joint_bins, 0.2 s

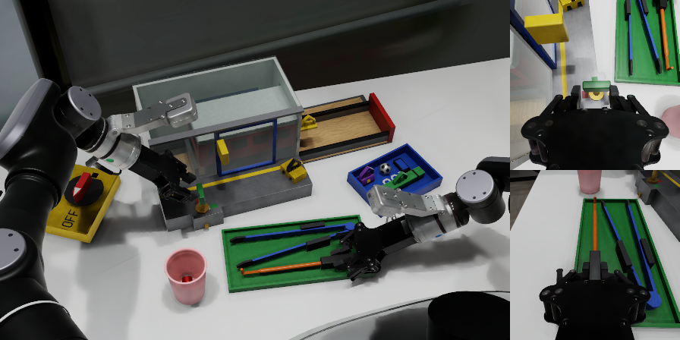R joints 56 54 -93 -81 49 -14 41, 399 -109 21, 10 86 -51, 99 -11 0, 15. L joints -81 26 98 -41 -43 0 -72, 556 116 103, -3 -64 -77, -100 6 0, 32. Camera -133 180 951, 63 -16 -76, -25 -97 0

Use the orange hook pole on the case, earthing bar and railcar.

128 128 128 128 128 128 128 107 128 128 128 128 128 128 128 183
